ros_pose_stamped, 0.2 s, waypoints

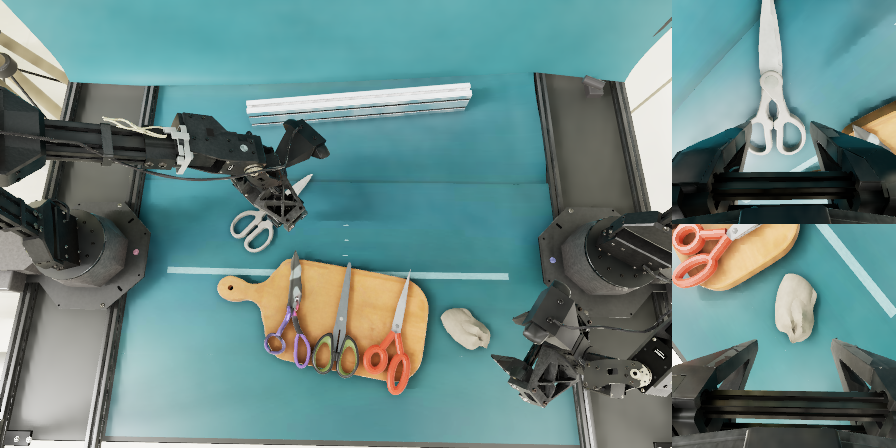R -144 -267 99, 21 45 -87, 78 -61 -13, 68. L 89 133 61, -1 1 -100, -69 -73 0, 55. Camera -168 2 806, 29 1 -96, 2 -100 -1
right_pose: {position: {x: -0.1438, y: -0.2666, z: 0.0994}, orientation: {x: -0.876, y: -0.407, z: -0.199, w: 0.166}}
right_gripper: {position: 0.0685}
left_pose: {position: {x: 0.0891, y: 0.1335, z: 0.0610}, orientation: {x: -0.929, y: 0.369, z: 0.009, w: 0.002}}
left_gripper: {position: 0.0549}

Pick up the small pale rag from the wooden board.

right_pose: {position: {x: -0.1504, y: -0.2641, z: 0.0897}, orientation: {x: -0.864, y: -0.397, z: -0.264, w: 0.162}}
left_pose: {position: {x: 0.0940, y: 0.1298, z: 0.0678}, orientation: {x: -0.931, y: 0.365, z: 0.004, w: -0.002}}
left_gripper: {position: 0.0539}
